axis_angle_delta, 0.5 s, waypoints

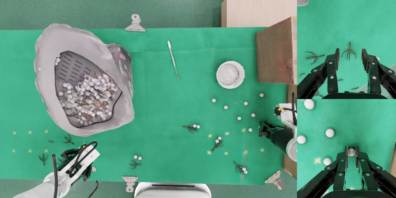R 453 -254 18, 8 -1 -100, 4 -100 2, 13. L 326 406 58, 0 0 -100, -73 -68 0, 41. Camera 625 126 889, -10 6 -99, 2 -100 -6

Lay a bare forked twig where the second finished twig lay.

right position: 0.0 0.2 1.4; rotation: -0.22 -0.98 -0.02 0.1; gripper: 0.3
left position: 0.0 0.0 -2.1; rotation: 0.77 -0.56 0.30 0.5; gripper: 2.3
